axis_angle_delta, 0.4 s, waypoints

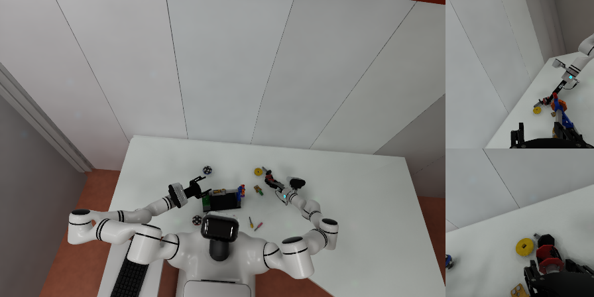R 470 -258 33, 68 43 -59, 16 -88 -46, 57. L 318 93 274, 62 -69 -37, -78 -50 -38, 55. Camera -161 6 1423, 51 2 -86, 8 -100 3

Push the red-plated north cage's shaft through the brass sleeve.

right position: -0.1 0.1 -0.1; rotation: 0.67 -0.28 -0.69 0.2; gripper: 0.0
left position: 0.0 0.0 0.0; rotation: 0.88 -0.41 -0.24 0.1; gripper: 5.6
